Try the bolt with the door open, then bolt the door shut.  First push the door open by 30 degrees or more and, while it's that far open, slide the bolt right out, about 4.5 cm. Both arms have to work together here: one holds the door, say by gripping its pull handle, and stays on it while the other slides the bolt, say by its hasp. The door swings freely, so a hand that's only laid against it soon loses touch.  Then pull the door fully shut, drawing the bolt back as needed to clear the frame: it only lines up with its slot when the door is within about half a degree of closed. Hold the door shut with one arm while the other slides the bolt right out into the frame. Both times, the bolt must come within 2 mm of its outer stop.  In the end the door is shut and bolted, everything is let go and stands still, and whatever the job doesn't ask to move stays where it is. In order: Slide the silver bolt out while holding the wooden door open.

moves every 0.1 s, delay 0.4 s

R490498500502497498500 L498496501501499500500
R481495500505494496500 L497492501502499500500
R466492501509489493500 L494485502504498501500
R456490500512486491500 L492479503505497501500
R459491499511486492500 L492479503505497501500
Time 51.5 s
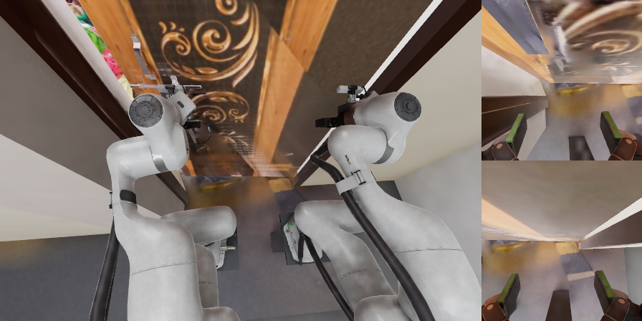C565 R591662369494588546600503507090e588618219 L449659361495587549600502506091e477616213

R458490498512485491500 L492478502506497501500
R457489499512485491500 L492477502506497501500
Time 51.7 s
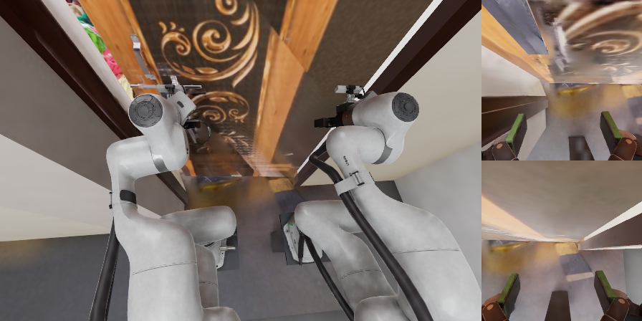C565 R587661369495587548600501510090e589619218 L448658362495587550600503507091e477616213

R462491499511486491500 L493479501506497501500
R460491500512486491500 L493478501506496500500
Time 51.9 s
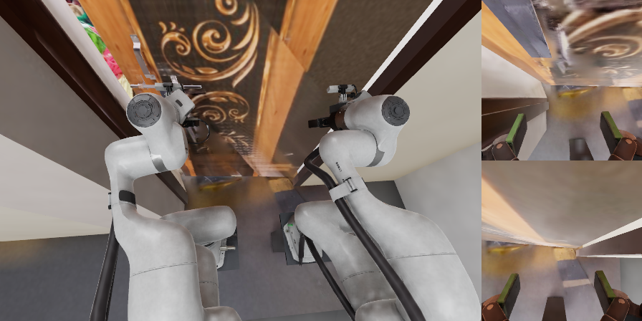C565 R580660370495585553598495517090e591621217 L447656362494586551600503508091e477616213

R458490500512485490500 L492477502506496500500
R463491501511486491500 L493480502505496500500
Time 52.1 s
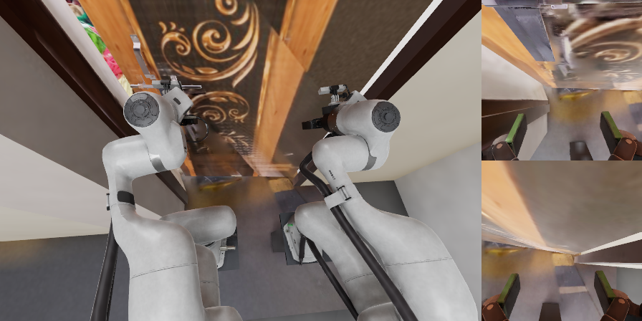C565 R575658370495582557597491523090e593624215 L446653363493584553600503509091e478616213

R460491501511485490500 L493479503506496500500
R459490501512484490500 L492478503506496500500
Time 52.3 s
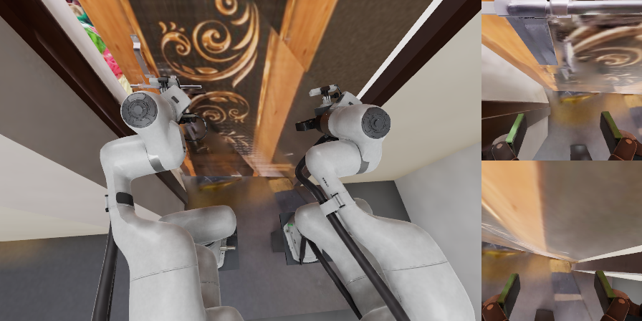C565 R569657370494579561595486528090e595625214 L445650363492583555599503510091e478616212

R463491501511486490500 L493480503506496500500
R460491502511486490500 L493478503506496501500
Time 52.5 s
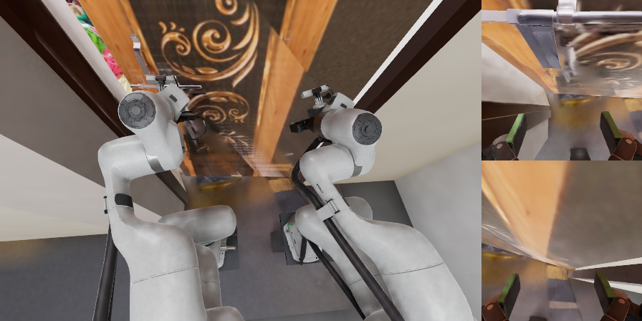C565 R562656370493576565592480534090e597626214 L444648364491582557599503511091e479617212

R458491503512485489500 L492477503506496501500
R462492504510486490500 L493479503505496500500
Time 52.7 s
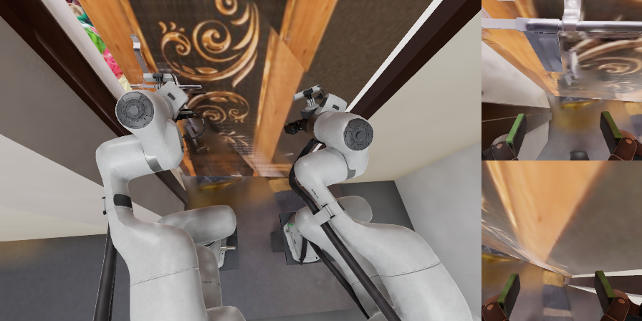C565 R557654370492573568589474539090e599626214 L443645364490580559599503513091e479617212

R458493505510485490500 L493479504505496500500
R455493506510485489500 L492478505506496501500
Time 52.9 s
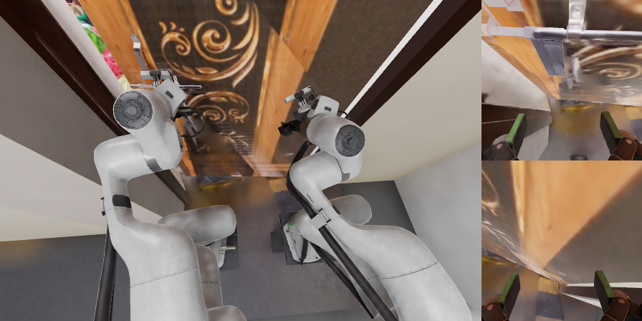C565 R551652370490569571585468542090e600626215 L442643365489579561599503514091e480617212

R458494506509486490500 L493480505505496501500
R456494507509485489500 L492479506505496501500
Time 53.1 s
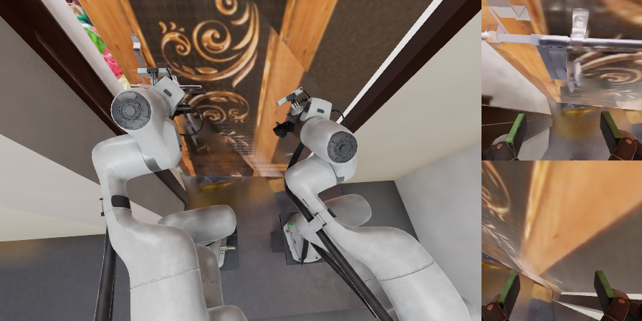C565 R545651370488565575580462546090e601626215 L441640366488577563599503515091e480617212

R453492508510485489500 L491478507505496501500
R457492508509486490500 L492480507505496501500
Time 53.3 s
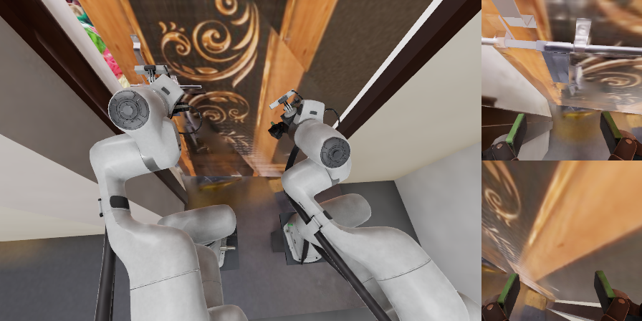C565 R540649370486561578576456548090e601625216 L440637366487575564599503516091e480617212

R453491509509485490500 L491480508505496500500
R451490510509485489500 L490479510505495500500
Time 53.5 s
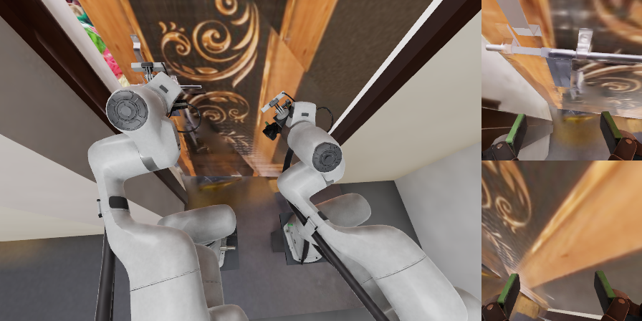C565 R534648371484558580570450550090e601623218 L439635367486574566598503517091e481617212

R455491510508486490500 L491481509504496500500
R454490512509486489460 L491480511504496501460
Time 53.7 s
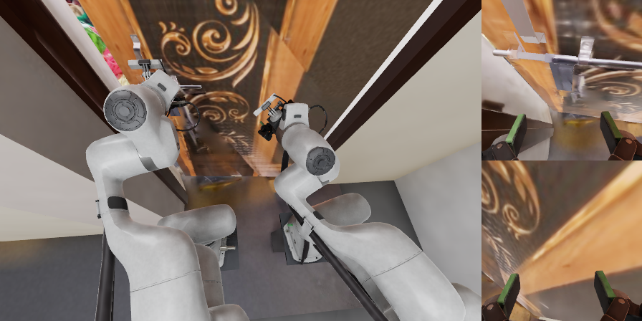C565 R528647371481554582564444552090e600620219 L439632367485572568598503519091e481617213

R452489514510486489460 L491479512505496501460
R457490514509487490460 L491481511504496501460
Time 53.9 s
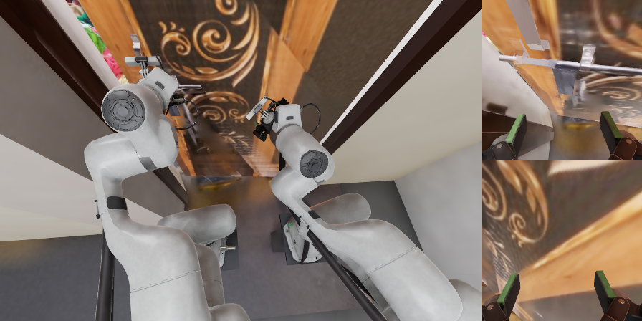C565 R522646371477550583558439553090e598617221 L438629368484570570598502520091e481616213

R455490515510487490460 L491480511504495501461
R452489515510486489463 L490479512504495501471
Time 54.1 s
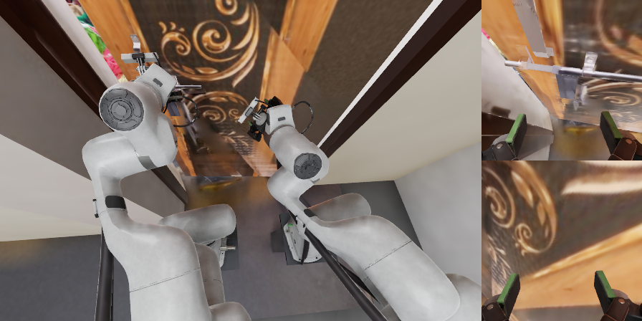C565 R516645372474548584552434554088e596614223 L436627369483568571598502521088e481616214

R456490514509487490473 L491480511504495501482
R454490515510486490483 L491479512504495501493
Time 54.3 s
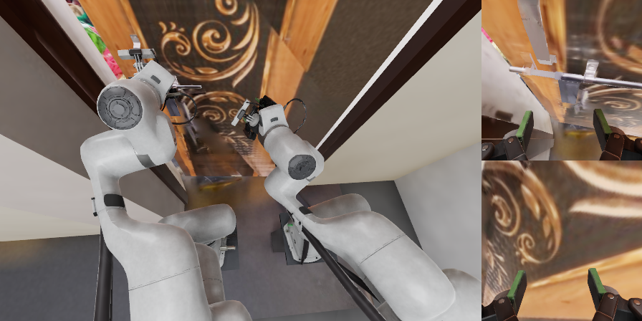C565 R510643373470544585545429553067e593612226 L435624371482566573598502522066e481615214

R451489516510485489493 L491478513505495501500
R455490515509487490500 L492480513504496501500
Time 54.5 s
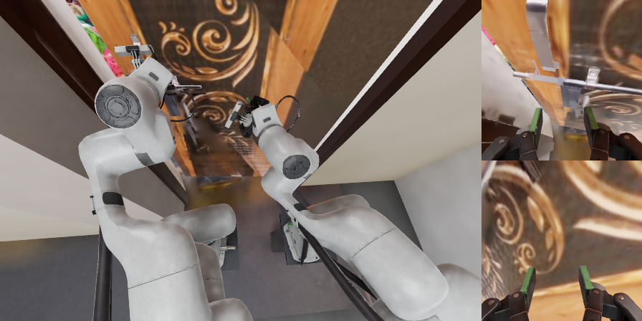C565 R504642374467541585539424552047e589609228 L434622372481565574597502524045e482614215

R453489516510486490500 L491480513504496501500
R453489515510486491500 L491480513504496500500
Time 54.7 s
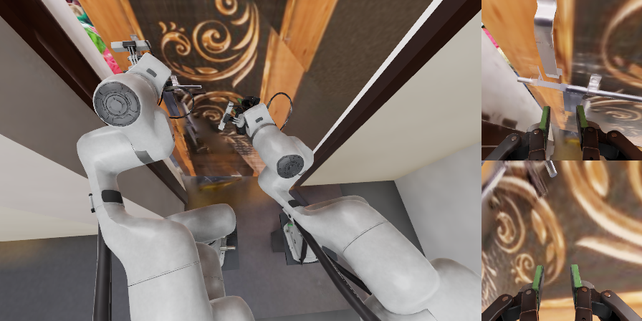C565 R498640374463539585532420551030e585607231 L433619373480563575597502525037e482613216

R455489514510487491500 L492481513504496500500
R467492512506490493500 L494485510503496500500
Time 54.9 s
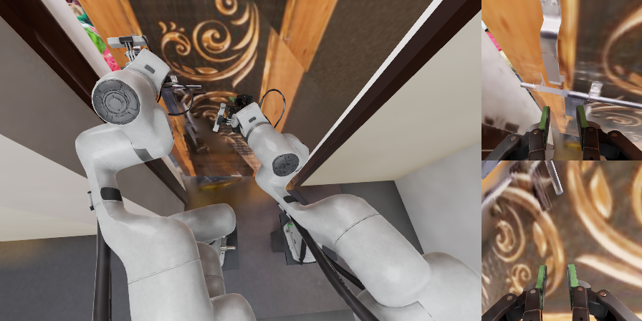C565 R492639376460536584524416548030e580605234 L432617374478561576596501526037e482612217

R471493511506491494500 L495487509503497501500
R474493509505492495500 L495488508502497501500
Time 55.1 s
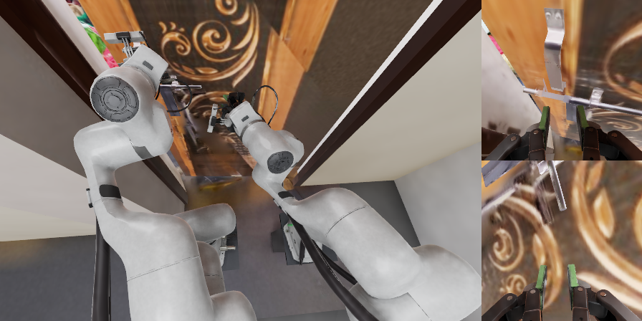C565 R487638377456534583518412545030e576603237 L431614376478559577596501527037e482611219

R474493509505492495500 L495489508502497501500
R477494508505493496500 L496490507502497500500
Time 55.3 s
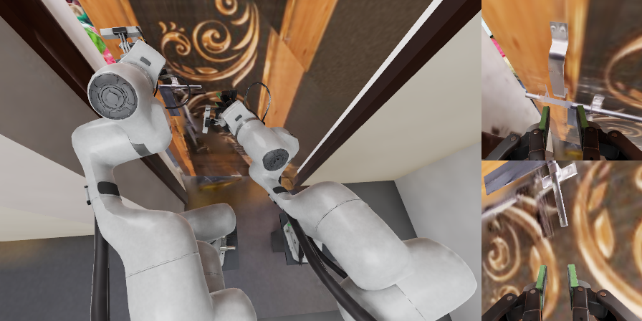C565 R482637378453532582512410542030e572602239 L430612377477558578596500528037e482610220

R479494508504494496500 L496491507502497500500
R482495508504494497500 L497492506502497500500
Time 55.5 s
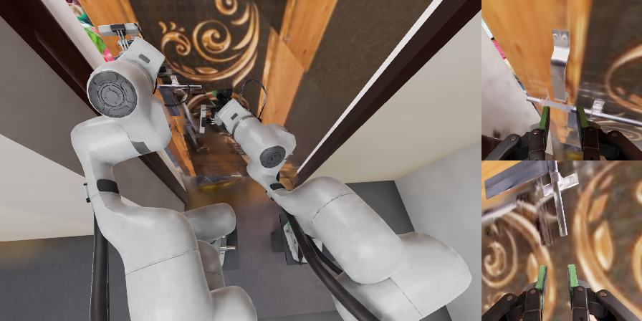C565 R479636379451531581509409540030e570601242 L430611378476557579596500529037e482609220

R483495507503494497500 L497492506502497500500
R483495507503495497500 L497492505501497500500
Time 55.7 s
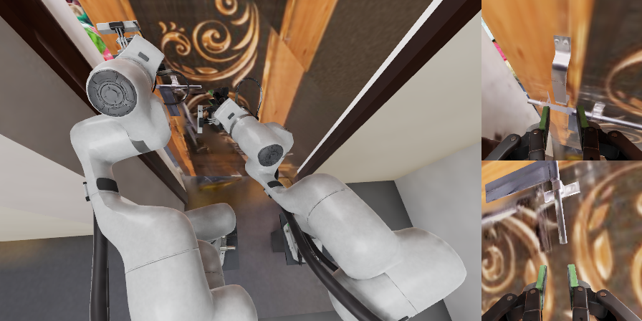C565 R476636379449531581506408539030e569600243 L429610378476556579596500529037e482609221

R483495506503495497500 L497492505
R486495506503496498500 L497493505
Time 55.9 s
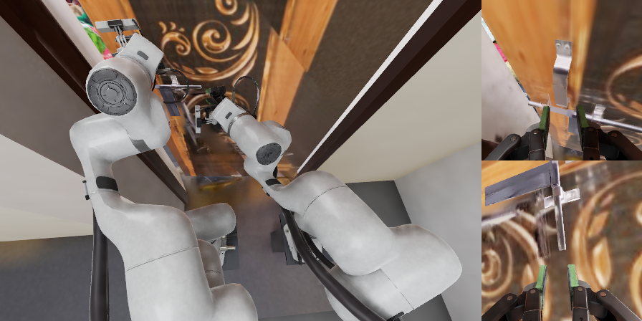C565 R474635380448530580504407537030e567600244 L429609379475556579595500530037e482608221

R489496505502496498500 L498494504
R492497505502497499500 L498496503
